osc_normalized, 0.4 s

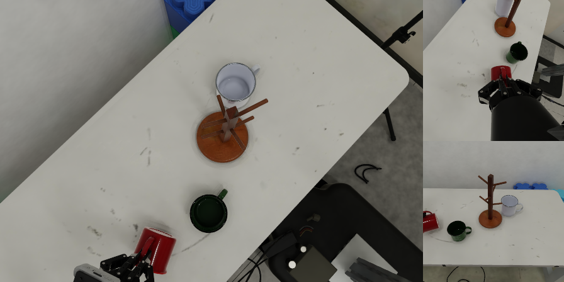R 372 280 132, 24 -48 -84, -73 -66 17, 14. Camera 433 70 914, 13 -7 -99, -47 -88 0

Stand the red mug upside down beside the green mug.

[0.016, 0.014, -0.003, -0.207, -0.259, -0.263, 1.00]
